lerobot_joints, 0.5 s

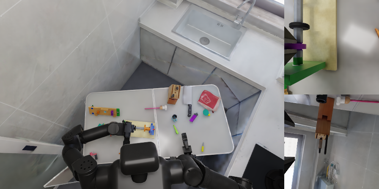R joints 62 -60 23 -129 49 50 -59, 192 -317 212, 100 5 4, -5 16 99, 52. L joints -45 41 -82 -117 -61 -22 -80, 294 64 104, 25 -2 -97, 17 99 2, 10. Camera 76 -20 1373, 35 -2 -93, -8 -100 0
{"right_j1.pos": 62.3, "right_j2.pos": -60.2, "right_j3.pos": 23.2, "right_j4.pos": -128.6, "right_j5.pos": 49.2, "right_j6.pos": 50.1, "right_j7.pos": -59.2, "right_grip.pos": 49, "left_j1.pos": -45.3, "left_j2.pos": 41.2, "left_j3.pos": -81.6, "left_j4.pos": -117.3, "left_j5.pos": -60.8, "left_j6.pos": -22.5, "left_j7.pos": -80.3, "left_grip.pos": 9}

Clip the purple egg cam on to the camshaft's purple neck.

{"right_j1.pos": 62.3, "right_j2.pos": -60.2, "right_j3.pos": 23.2, "right_j4.pos": -128.6, "right_j5.pos": 49.2, "right_j6.pos": 50.1, "right_j7.pos": -59.2, "right_grip.pos": 50, "left_j1.pos": -45.2, "left_j2.pos": 41.0, "left_j3.pos": -81.9, "left_j4.pos": -116.1, "left_j5.pos": -61.3, "left_j6.pos": -22.9, "left_j7.pos": -79.4, "left_grip.pos": 21}
